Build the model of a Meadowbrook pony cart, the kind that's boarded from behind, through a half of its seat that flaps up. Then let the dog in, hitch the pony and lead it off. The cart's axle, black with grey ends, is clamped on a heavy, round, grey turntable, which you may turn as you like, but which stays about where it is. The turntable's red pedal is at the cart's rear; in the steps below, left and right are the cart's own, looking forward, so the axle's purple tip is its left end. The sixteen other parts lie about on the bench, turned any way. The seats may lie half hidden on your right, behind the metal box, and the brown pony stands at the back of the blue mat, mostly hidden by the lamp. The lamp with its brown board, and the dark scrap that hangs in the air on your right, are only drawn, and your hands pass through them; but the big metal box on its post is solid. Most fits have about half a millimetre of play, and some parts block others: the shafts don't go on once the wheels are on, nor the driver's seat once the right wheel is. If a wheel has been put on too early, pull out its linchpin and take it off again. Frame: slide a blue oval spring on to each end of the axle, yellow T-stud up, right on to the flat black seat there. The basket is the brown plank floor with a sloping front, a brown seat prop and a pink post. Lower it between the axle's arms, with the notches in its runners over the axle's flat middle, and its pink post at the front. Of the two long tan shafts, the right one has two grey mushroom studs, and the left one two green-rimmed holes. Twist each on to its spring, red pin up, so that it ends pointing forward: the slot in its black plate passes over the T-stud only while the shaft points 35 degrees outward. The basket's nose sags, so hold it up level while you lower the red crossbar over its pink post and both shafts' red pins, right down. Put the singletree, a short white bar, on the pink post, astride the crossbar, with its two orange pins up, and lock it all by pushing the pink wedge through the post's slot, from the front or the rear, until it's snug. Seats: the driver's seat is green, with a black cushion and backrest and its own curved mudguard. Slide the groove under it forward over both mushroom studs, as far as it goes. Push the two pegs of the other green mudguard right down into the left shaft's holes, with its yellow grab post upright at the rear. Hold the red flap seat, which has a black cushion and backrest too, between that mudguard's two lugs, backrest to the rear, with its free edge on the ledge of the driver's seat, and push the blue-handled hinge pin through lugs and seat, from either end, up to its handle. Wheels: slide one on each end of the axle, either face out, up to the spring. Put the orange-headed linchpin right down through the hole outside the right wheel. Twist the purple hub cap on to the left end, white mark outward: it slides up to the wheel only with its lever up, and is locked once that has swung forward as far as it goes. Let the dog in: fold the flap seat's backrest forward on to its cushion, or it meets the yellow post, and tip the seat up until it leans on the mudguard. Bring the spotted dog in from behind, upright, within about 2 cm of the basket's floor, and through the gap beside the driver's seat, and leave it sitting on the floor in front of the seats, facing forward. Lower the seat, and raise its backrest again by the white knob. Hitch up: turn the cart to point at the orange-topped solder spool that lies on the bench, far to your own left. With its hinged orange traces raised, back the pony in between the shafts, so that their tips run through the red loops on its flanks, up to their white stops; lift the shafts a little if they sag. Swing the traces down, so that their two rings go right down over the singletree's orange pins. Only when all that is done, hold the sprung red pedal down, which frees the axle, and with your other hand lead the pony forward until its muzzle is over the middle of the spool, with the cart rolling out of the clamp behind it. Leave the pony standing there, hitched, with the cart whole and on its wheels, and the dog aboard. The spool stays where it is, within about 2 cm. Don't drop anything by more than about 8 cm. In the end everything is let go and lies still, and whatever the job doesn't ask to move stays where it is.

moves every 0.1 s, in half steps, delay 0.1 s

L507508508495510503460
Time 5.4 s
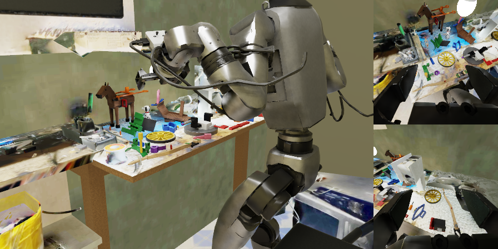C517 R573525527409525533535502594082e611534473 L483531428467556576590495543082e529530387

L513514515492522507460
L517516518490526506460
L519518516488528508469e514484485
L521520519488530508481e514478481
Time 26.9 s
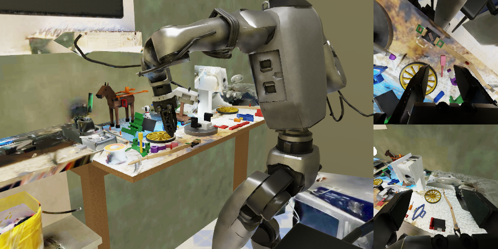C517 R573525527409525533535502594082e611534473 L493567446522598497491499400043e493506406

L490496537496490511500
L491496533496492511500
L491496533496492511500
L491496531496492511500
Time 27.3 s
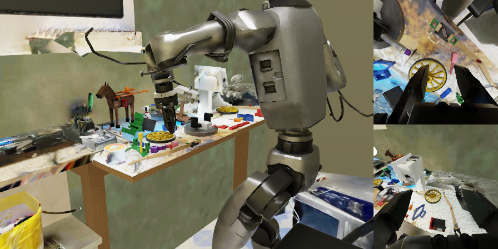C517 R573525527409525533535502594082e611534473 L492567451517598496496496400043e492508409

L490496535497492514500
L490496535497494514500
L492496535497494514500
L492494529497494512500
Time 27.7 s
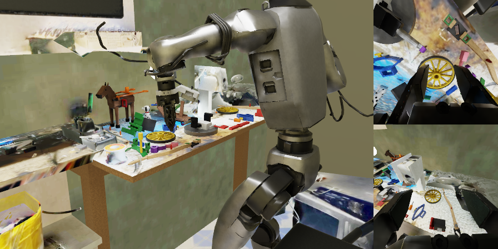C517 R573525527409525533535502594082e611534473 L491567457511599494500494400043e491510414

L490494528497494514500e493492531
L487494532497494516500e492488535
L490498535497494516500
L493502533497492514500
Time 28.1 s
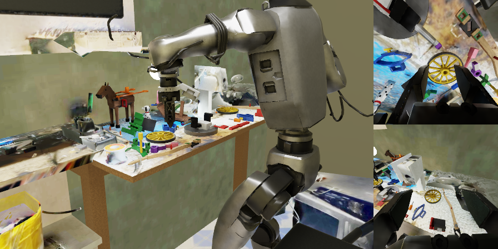C517 R573525527409525533535502594082e611534473 L491566462503600491503491400043e490510421

L489498532499492516500
L487494534500492518500
L486494536500494520500
L486492538502494521500e499486543
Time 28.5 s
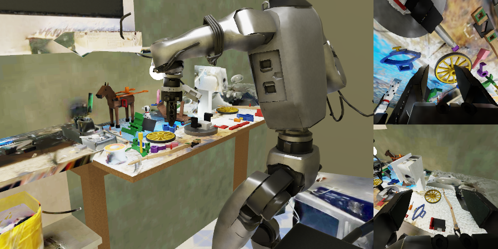C517 R573525527409525533535502594082e611534473 L490567468495599490508491401043e490511427

L486492538502494521500e500482545
L488496528501494516500
L495500523499494512500
L492496527503496515500
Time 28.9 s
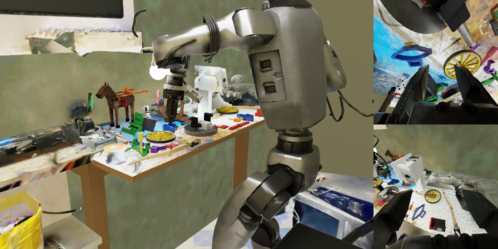C517 R573525527409525533535502594082e611534473 L489567472486598489511491401043e491510433

L489492530504496517500
L490490528505496515500e504484529
L488490526505496515500e504482529
L491494521504496511500
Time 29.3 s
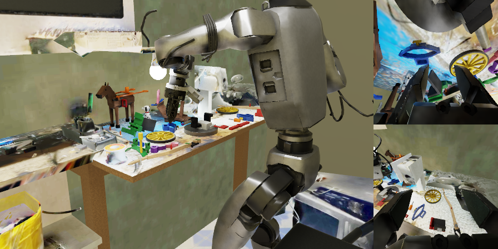C517 R573525527409525533535502594082e611534473 L487566477478597491514494401043e492509437

L496498518502498509500
L493492521504498509500
L493490521504498511500
L491490521504498511500
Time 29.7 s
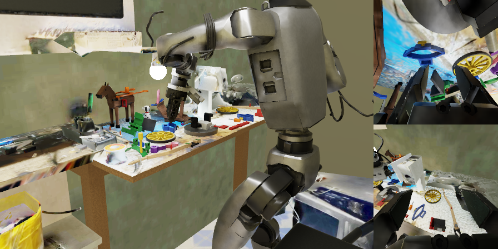C517 R573525527409525533535502594082e611534473 L488567478475596490515494401043e492508440

L491490521504500511500e504484521
L491488521506500510500e504482519
L495492515505498507500
L497494514503498507500
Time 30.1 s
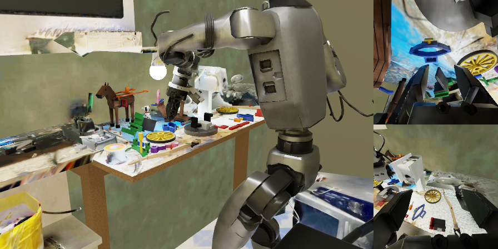C517 R573525527409525533535502594082e611534473 L487567480471595491516496401043e493507443

L496492518503500507500
L492490517504500509500
L492490517504498509500
L492488519504500509500
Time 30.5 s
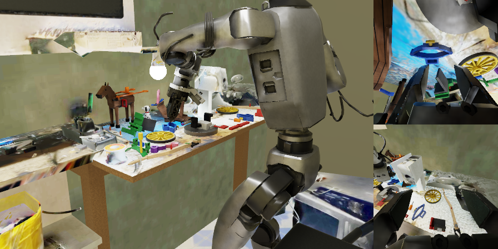C517 R573525527409525533535502594082e611534473 L488567481469595491517496402043e494508444

L494488519504500509500
L490488518504500509500
L492488519504500509500e505486515
L492488517505500507500e505484515
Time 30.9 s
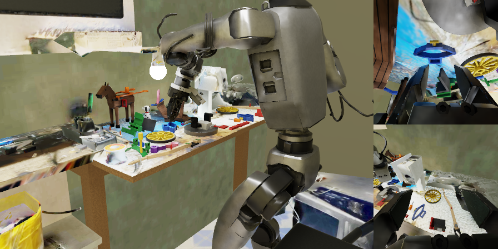C517 R573525527409525533535502594082e611534473 L487567483466594492517498402043e495508446

L496490511505498505500
L496494507
L496490511
L496490511
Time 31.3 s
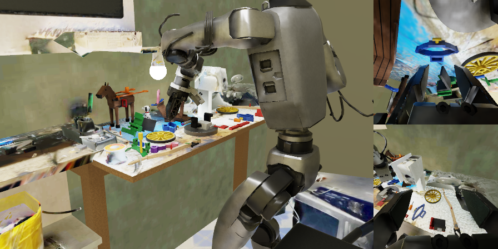C517 R573525527409525533535502594082e611534473 L487567483465593492519499402043e495507447

L498490510
L498490510
L498490510
L496490509
L496490511
L496490511
L496490509
L496490509
L496490509
L494494511
L494496511
L494500511
L494502507
L494502507
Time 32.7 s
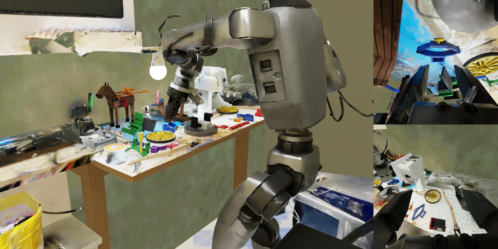C517 R573525527409525533535502594082e611534473 L486568484465593492519499402043e495507447

L494500507
L494500509
L496502509
L494502509
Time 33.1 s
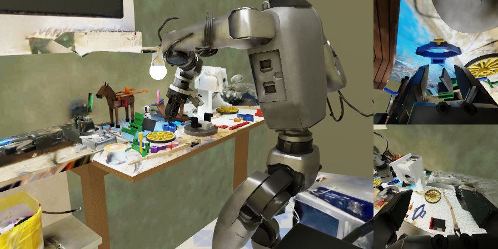C517 R573525527409525533535502594082e611534473 L486569484465593493519499402043e495508447

L494502507
L494500509
L494500509
L494500509
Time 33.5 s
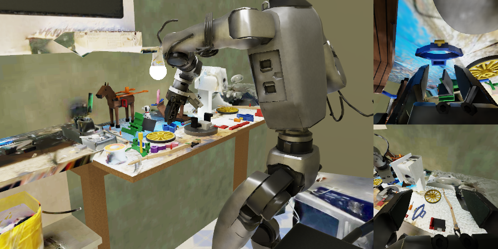C517 R573525527409525533535502594082e611534473 L485570484465593493519499402043e496509447

L496498507
L496496507
L498496508
L498496508
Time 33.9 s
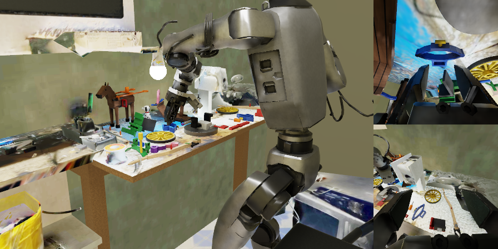C517 R573525527409525533535502594082e611534473 L485571484465593493519499402043e496509447

L496494507
L497494505
L497494505
L496494507
L496494507
L496494507
L497494505
L497494505
L496494507
L494494509
L494492511
L496492511
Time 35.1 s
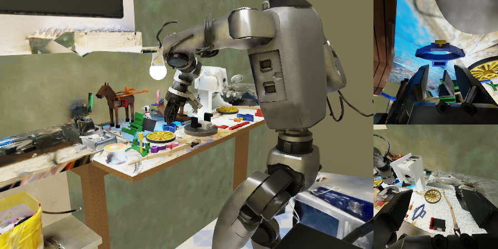C517 R573525527409525533535502594082e611534473 L485571484465593492519499402043e496509447

L496492511
L496492509
L496492509
L498492510
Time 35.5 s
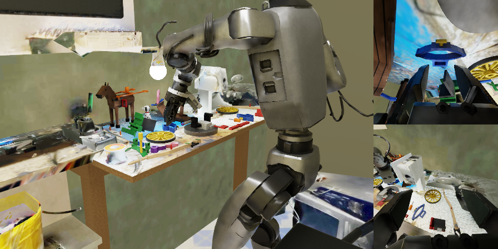C517 R573525527409525533535502594082e611534473 L485571484465593492519499402043e496509448

L498492510
L498492510
L498492510
L498492510
L496492507
L497494505
L497494505
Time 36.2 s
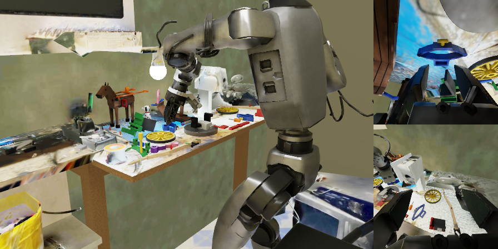C517 R573525527409525533535502594082e611534473 L485571485465593493518499402043e496509448

L499496504
L499496504
L499496504
L499496504
L499496504
L499496504
L499496504
L499498504
L500498502
L498502500
L496506499
L496508499
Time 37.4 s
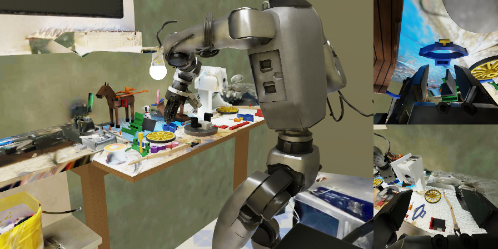C517 R573525527409525533535502594082e611534473 L485570486464593494518500402043e496509448

L497512497
L499514496
L499512496
L499510496
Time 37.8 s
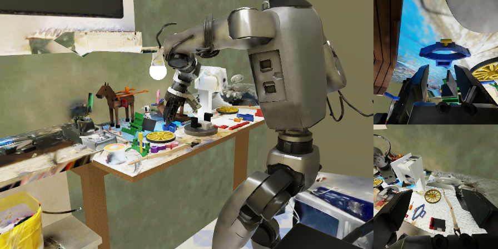C517 R573525527409525533535502594082e611534473 L484571486464593494518501402043e496509448

L499510494
L499512494
L499514494
L497514493
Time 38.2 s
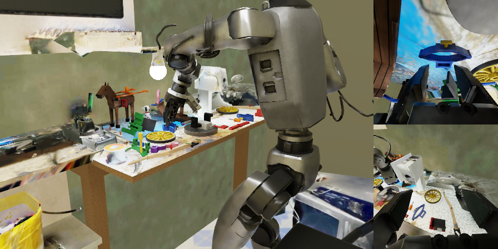C517 R573525527409525533535502594082e611534473 L484572486464593494518501402043e497510448

L497514493
L497512493
L499512494
L499512494
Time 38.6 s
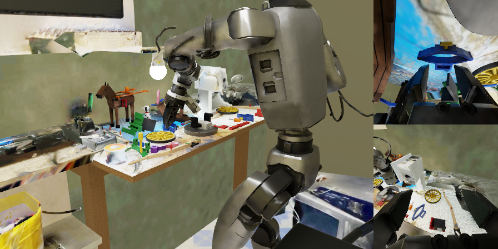C517 R573525527409525533535502594082e611534473 L484574485464593494518501402043e497511448

L499510496
L499508496
L501506494
L501506494
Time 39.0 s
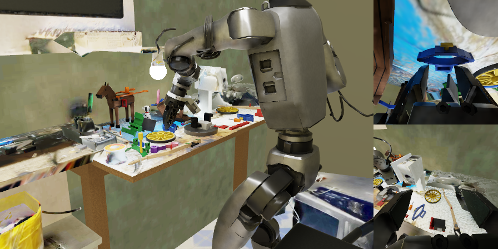C517 R573525527409525533535502594082e611534473 L484574486464593494518501402043e497511448

L501506494
L499506494
L499506494
L499506494
L501504496
L501504496
L501504496
L499504496
L499504496
hold
L500502498498500502460
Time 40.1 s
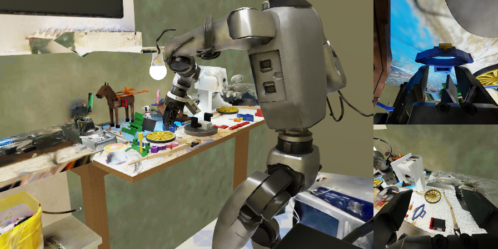C517 R573525527409525533535502594082e611534473 L484575485464593494518501402043e497511448

L500502498498500502460
L500500498498500502471
L500500498500500500473
L500502498500500500473
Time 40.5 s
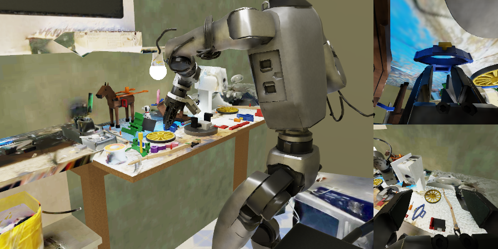C517 R573525527409525533535502594082e611534473 L484575485463593494518501402028e497511448

L498502498500500500473
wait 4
L500488498
L500476498501500496490
L502466500
L505462505503498495490
L509474508503500495490
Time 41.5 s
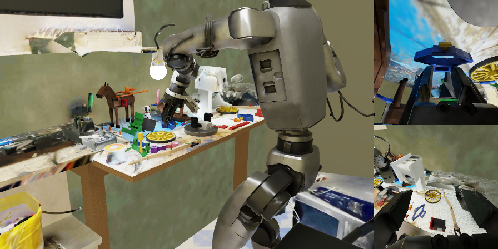C517 R573525527409525533535502594082e611534473 L483571484464593494518500402028e495509446

L507480504508494481490
L510482502511490468490
L513480499517488459490
L518480500519488457490
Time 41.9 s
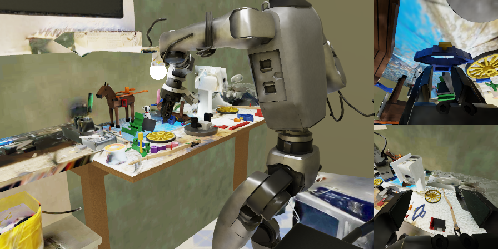C517 R573525527409525533535502594082e611534473 L483568483478597496524502403028e493507442

L518478494521488458490
L520474494523488458490
L521472490523488460490
L521470490524490462490
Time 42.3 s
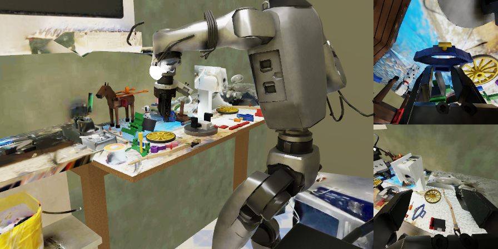C517 R573525527409525533535502594082e611534473 L484565479500600506535505406028e490506433

L517474496520494472490
L517474496520494472490
L518474494523492468490
L513478495518492473490
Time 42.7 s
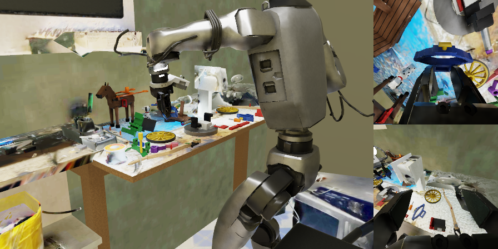C517 R573525527409525533535502594082e611534473 L486563477514598515541508409028e489505426

L515480499520492472490
L516482499523490468490
L510484490526484463490
L508484493528482463490e510522461
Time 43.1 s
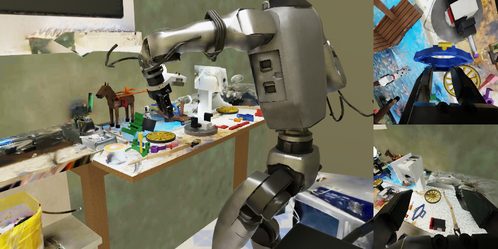C517 R573525527409525533535502594082e611534473 L488562474530592526548509413028e490506420

L506484491528482463490e512522464
L501482488528480465490
L497480493522486476490
L500482492519490479490
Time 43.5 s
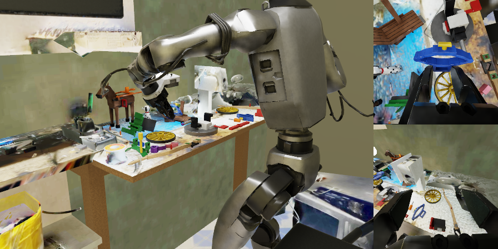C517 R573525527409525533535502594082e611534473 L489562470544580541559508420028e491510413

L503484486516492481490
L503488478515490479490
L502488482514490481490
L503488484514492481490
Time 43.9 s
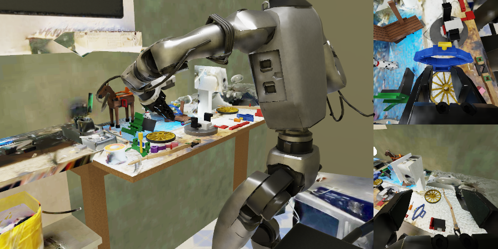C517 R573525527409525533535502594082e611534473 L489561466550572548564507424028e493511410

L505488485514492483490
L507488485514492483490
L507488487514492485490
L504488491514494485490
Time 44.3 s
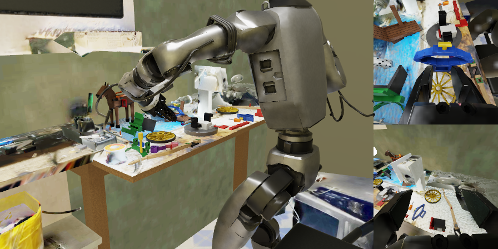C517 R573525527409525533535502594082e611534473 L491561463555564554568504426028e494512407

L504492493513494486490
L505494495513494486490
L509496498514494485490
L508496500513492486490
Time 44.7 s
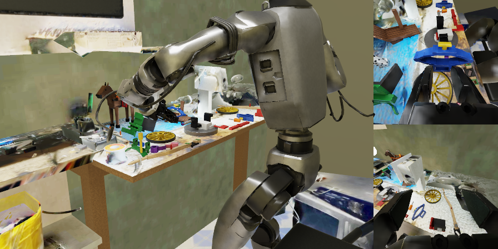C517 R573525527409525533535502594082e611534473 L493561461558556559570502428028e495514406

L506496499513492488490
L504496499512494490490
L500494502510496492490
L500496502508496493490
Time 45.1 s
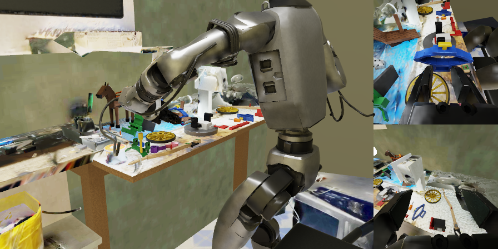C517 R573525527409525533535502594082e611534473 L495562460560548564572502430028e496516405

L500498500508494493490
L504498501508494491490
L504498501508494491490
L502498500508494491490
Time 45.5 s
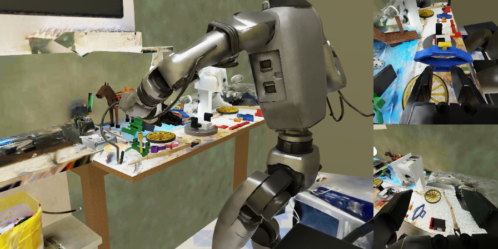C517 R573525527409525533535502594082e611534473 L495563460560545566573501432028e497518406

L502500500508494491490
L502500500508494491490
L502500500508494493490
L502498500508494493490
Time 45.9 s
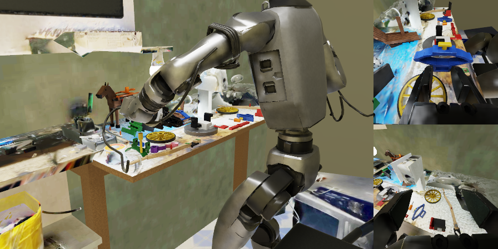C517 R573525527409525533535502594082e611534473 L496563460561540568575500434028e498520406

L502498500506494493490
L502498500506494493490
L500498500505496495490
L498498500505496497490
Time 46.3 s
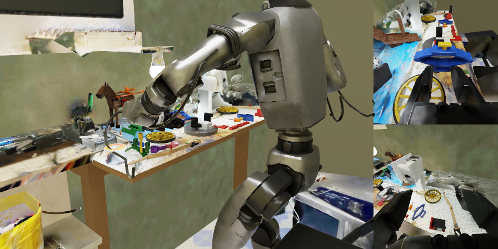C517 R573525527409525533535502594082e611534473 L497564460560537571576500435028e499521406

L498496500
L498496500
L498496500
L498496500
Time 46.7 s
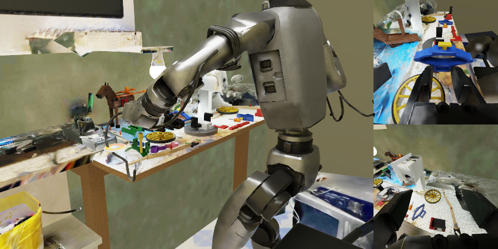C517 R573525527409525533535502594082e611534473 L497564460560536571576500435028e499522406

L498496500
L498496500
L498496500
L498496500
L498496500
L498496500
L498496500
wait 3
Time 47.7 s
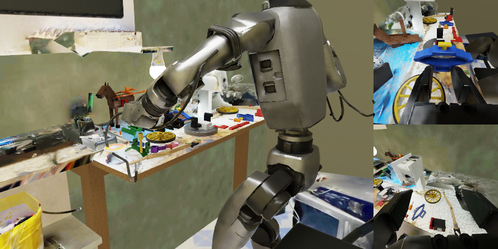C517 R573525527409525533535502594082e611534473 L496564460560535572577500436028e499522406

hold
L502502500
L502504502498502500490
L502506502
L503510503496502501490
L503510503
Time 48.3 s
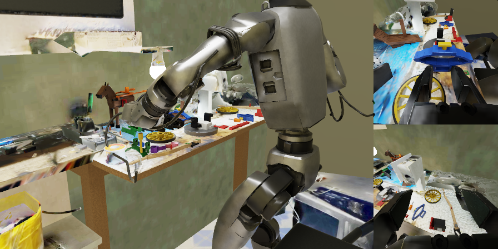C517 R573525527409525533535502594082e611534473 L497564460560535572577500436028e499522406

L503510503
L503508505498502502490
L503510505
L502508502
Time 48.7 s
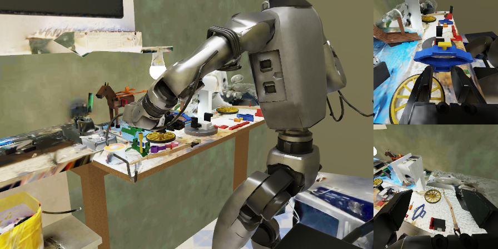C517 R573525527409525533535502594082e611534473 L497565460560536571576499436028e499523406

L502506502
hold
L502502502
hold
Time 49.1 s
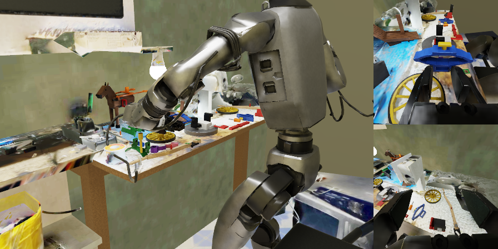C517 R573525527409525533535502594082e611534473 L497566461560537571577499436028e499523407

hold
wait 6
L501500504
L503500507500498500490
L503500507
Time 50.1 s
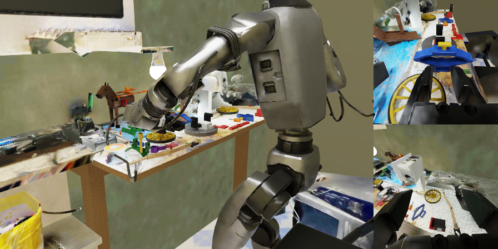C517 R573525527409525533535502594082e611534473 L497566461560537571576499435028e499523407

L505500505
L503500503
L503500503
L503502503
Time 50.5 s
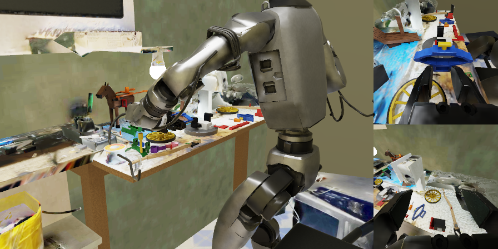C517 R573525527409525533535502594082e611534473 L498566463560537571577499436028e499523407

hold
hold
hold
hold
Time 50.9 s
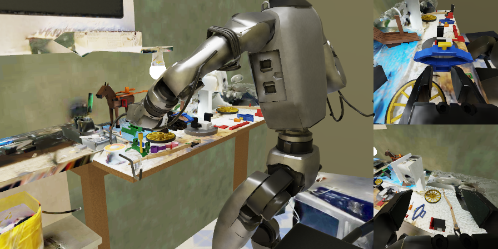C517 R573525527409525533535502594082e611534473 L499566463560537571577499436028e499522407

hold
L503500503
L507500508
L510500508
L509500508
L508500510
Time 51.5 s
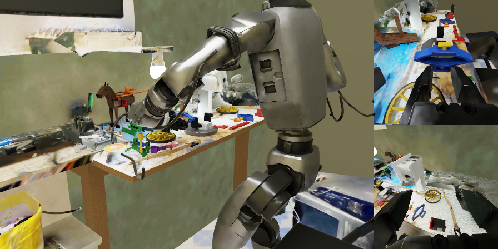C517 R573525527409525533535502594082e611534473 L500566464559537571577499436028e499522406

L508500510
L506500510
L507500508
L505500507
